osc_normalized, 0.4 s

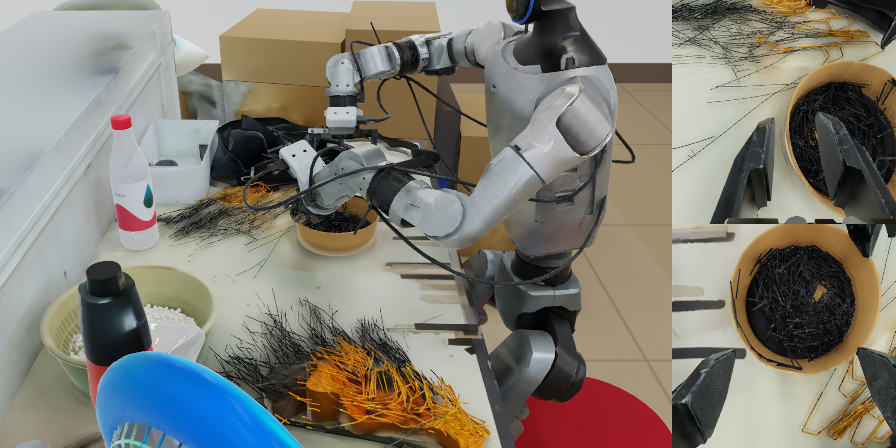R 253 -179 94, 4 44 -90, 99 -14 -2, 82. L 328 -95 72, 26 -73 -64, -88 -45 16, 25. Camera 367 914 612, -8 -87 -49, -100 9 0

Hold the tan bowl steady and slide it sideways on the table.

[0.011, 0.010, -0.012, -0.003, 0.003, 0.022, -1.00, 0.015, -0.034, -0.023, 0.011, 0.010, -0.019, 0.39]
